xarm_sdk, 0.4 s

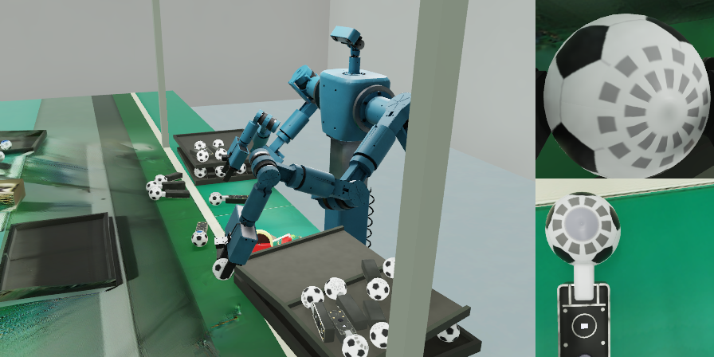R 453 -260 132, 45 -20 -87, -17 -98 13, 72. L 680 569 176, 32 -26 -91, -19 -96 21, 57. Camera 981 1742 866, -32 -88 -34, -94 34 0
right.set_servo_cartesian([452.6, -260.5, 132.0, 171.4, -28.1, -6.0])
right.set_gripper_position(848)
left.set_servo_cartesian([679.9, 569.1, 176.2, 166.8, -21.1, -6.1])
left.set_gripper_position(668)

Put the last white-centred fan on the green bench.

right.set_servo_cartesian([452.5, -260.3, 132.0, 171.5, -28.1, -6.0])
left.set_servo_cartesian([649.6, 462.5, 208.1, 166.6, -21.0, -10.0])
left.set_gripper_position(189)
